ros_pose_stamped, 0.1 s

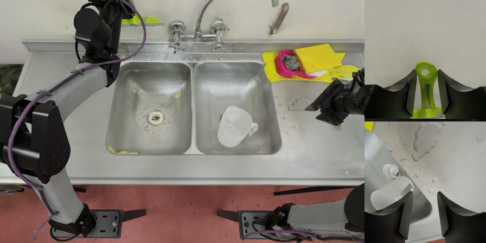R 342 -439 272, 47 -10 -88, -60 -77 -23, 41. L 614 168 498, 93 -11 36, -14 -99 6, 36. Camera 55 -5 870, 38 0 -92, 1 -100 0
right_pose: {position: {x: 0.3423, y: -0.4389, z: 0.2716}, orientation: {x: -0.908, y: 0.339, z: -0.244, w: 0.034}}
right_gripper: {position: 0.0411}
left_pose: {position: {x: 0.6135, y: 0.1683, z: 0.4978}, orientation: {x: 0.565, y: -0.016, z: 0.822, w: 0.073}}
left_gripper: {position: 0.0356}

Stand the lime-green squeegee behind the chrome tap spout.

right_pose: {position: {x: 0.3694, y: -0.5488, z: 0.2656}, orientation: {x: -0.864, y: 0.298, z: -0.396, w: -0.084}}
right_gripper: {position: 0.0402}
left_pose: {position: {x: 0.6599, y: 0.1494, z: 0.4901}, orientation: {x: 0.585, y: 0.007, z: 0.809, w: 0.057}}
left_gripper: {position: 0.0000}
